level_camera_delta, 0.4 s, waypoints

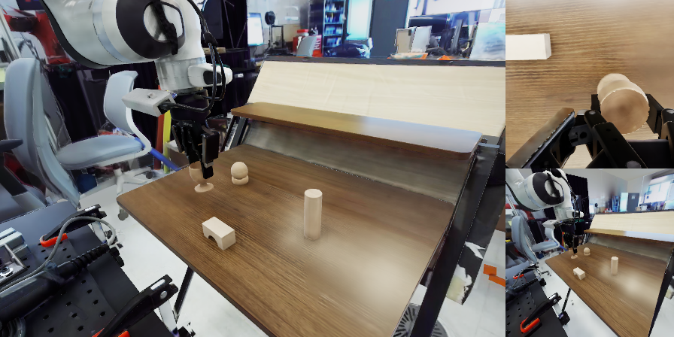R -127 242 515, 1 100 -2, -67 2 74, 45. Camera 334, -3 43 90, 100 7 0

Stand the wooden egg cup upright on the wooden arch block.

R527481420502498501460
